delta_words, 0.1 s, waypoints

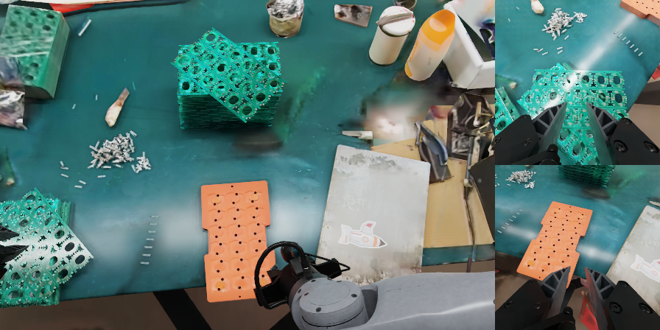R 65 770 140, -18 86 47, 94 0 35, 23. L -429 788 182, 29 91 29, 70 0 -71, 30. Camera 858, 0 92 40, 100 0 0

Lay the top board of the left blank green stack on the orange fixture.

R near 1 tipaway 0 close 1 L right 10 down 20 away 8 tipaway 0 open 1
